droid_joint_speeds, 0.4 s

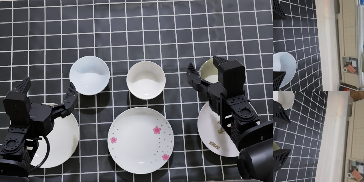R joints 27 -14 8 -115 -11 32 -1, 385 -182 159, 72 19 -67, 23 -97 -2, 62. L joints 31 13 0 -107 8 15 -5, 368 225 148, 80 -14 -59, -16 -99 1, 108. Camera 150 9 1040, 19 -1 -98, -5 -100 0

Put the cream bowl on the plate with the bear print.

[-0.40, -0.02, 0.24, 0.10, -0.18, 0.57, -0.07, 0.64, 0.00, 0.00, 0.00, 0.00, 0.00, 0.00, 0.00, 0.00]
